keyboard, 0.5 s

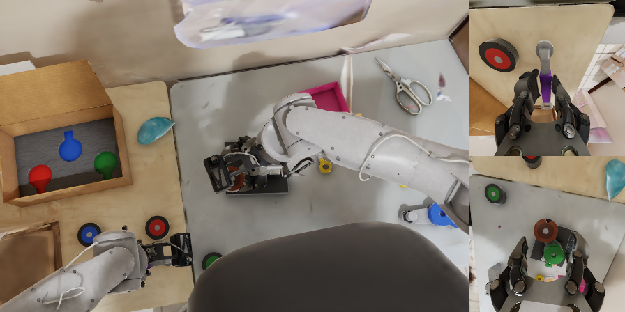R 4 969 197, -46 87 -17, -35 -1 94, 77. L -203 1045 1, 0 100 0, 15 0 -99, 22. Camera 1088, 0 97 23, 100 0 0

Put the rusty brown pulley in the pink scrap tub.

R> a5 f1 s5 q1 L> x22
